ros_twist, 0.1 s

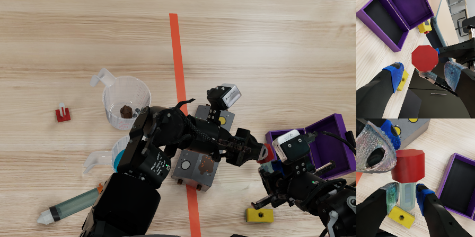R 209 -121 117, 57 20 -80, 40 -92 5, 19. L 237 -93 139, -11 -92 -37, -48 -28 83, 50. Camera 1 202 865, 37 -20 -91, -8 -98 18

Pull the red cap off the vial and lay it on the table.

right_twist: {linear: {x: 0.000, y: 0.000, z: 0.000}, angular: {x: 0.00, y: 0.00, z: 0.00}}
right_gripper: {position: 0.000}
left_twist: {linear: {x: -0.005, y: -0.023, z: -0.009}, angular: {x: 0.00, y: 0.00, z: 0.00}}
left_gripper: {position: 0.050}
